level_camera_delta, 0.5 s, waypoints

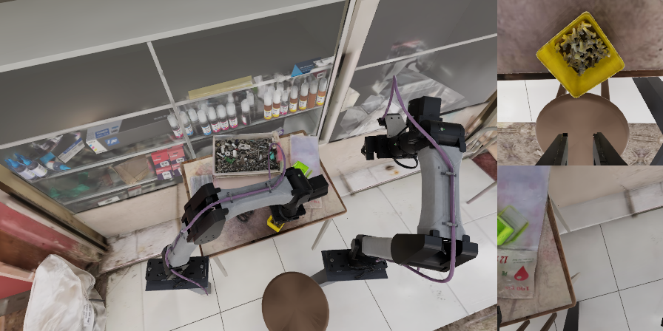R 402 637 434, -3 89 45, 100 1 5, 90. L 114 813 277, -3 100 -2, 96 4 27, 14. Camera 947, 0 86 51, 100 0 0

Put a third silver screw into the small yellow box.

R500500500 L499490499501500497499
